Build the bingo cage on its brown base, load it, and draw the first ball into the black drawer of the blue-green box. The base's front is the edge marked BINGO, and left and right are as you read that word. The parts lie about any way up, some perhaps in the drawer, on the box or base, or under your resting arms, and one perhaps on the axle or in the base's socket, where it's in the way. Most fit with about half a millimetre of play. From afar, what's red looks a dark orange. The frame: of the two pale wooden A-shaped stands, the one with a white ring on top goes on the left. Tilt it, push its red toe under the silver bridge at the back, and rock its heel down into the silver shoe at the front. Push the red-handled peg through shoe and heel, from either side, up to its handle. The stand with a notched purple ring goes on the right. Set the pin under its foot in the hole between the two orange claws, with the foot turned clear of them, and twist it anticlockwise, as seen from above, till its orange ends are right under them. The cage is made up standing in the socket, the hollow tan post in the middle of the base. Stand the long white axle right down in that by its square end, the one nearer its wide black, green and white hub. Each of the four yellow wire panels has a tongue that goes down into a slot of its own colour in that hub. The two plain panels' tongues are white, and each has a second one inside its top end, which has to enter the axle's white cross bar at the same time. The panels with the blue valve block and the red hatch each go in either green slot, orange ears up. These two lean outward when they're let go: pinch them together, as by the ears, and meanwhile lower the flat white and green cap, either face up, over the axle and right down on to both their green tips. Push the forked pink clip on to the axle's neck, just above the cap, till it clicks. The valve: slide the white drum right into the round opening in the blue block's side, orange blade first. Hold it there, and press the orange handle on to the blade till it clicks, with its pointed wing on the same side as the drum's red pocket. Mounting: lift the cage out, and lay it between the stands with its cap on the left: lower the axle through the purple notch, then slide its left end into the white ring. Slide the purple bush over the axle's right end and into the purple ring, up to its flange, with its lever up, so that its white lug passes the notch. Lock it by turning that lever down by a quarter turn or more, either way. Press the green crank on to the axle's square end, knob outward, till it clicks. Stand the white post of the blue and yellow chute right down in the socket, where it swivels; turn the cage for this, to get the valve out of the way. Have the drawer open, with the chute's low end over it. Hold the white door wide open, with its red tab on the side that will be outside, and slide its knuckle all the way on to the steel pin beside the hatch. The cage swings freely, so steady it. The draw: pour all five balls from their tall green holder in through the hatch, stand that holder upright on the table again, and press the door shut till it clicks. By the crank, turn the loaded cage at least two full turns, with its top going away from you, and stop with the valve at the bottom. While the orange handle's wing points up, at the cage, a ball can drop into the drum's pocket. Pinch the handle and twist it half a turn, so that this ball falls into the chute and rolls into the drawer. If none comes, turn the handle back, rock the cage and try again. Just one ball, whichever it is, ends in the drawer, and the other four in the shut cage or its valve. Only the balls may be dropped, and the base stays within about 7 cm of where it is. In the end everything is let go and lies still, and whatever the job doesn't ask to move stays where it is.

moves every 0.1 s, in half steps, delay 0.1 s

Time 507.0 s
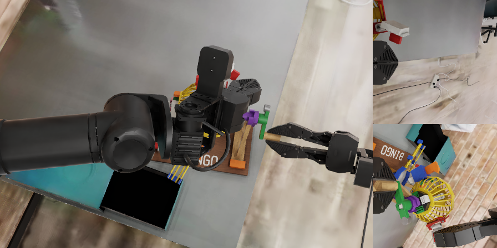C571 R546709318410529532514450585017e627694214 L535682336546567558587478457000e418634278

hold
hold
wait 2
L506510510e509504505
L520530526e525512515
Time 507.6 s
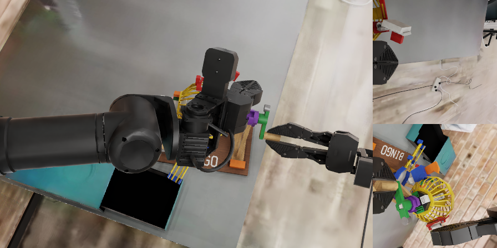C571 R546709318410529532514450585017e627694214 L535683336544568558588479458000e420633279

L523538529e529516516
L510526515e516510509
L503508505
hold
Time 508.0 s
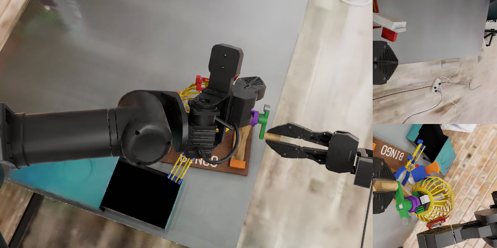C571 R546709318410529532514450585017e627694214 L538688340544568558588479458000e424635281

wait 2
L491498502
L482494505502502501500
L482486514
L489480516
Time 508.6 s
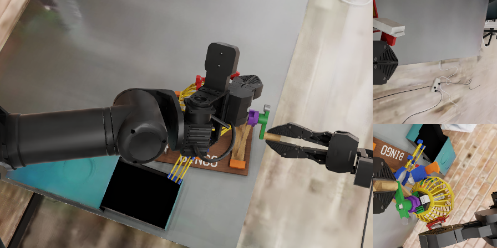C571 R546709318410529532514450585017e627694214 L536688341545568558588479458000e422635280

L492482514
L489480516
L485480517
L485480517
